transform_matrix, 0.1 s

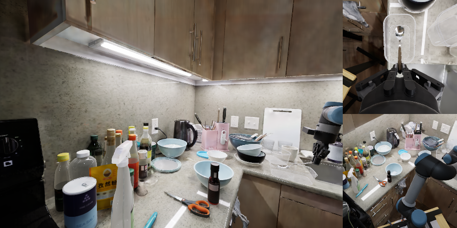R 423 -508 118, 12 7 -99, 52 -85 0, 13. Camera 161 476 405, 88 -46 -10, -46 -89 3
matrix: 0.845 0.521 0.120 0.423 0.516 -0.854 0.071 -0.508 0.140 0.002 -0.990 0.118; gripper: 0.013

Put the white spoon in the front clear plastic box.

matrix: 0.846 0.520 0.120 0.423 0.514 -0.854 0.073 -0.507 0.140 0.000 -0.990 0.101; gripper: 0.000
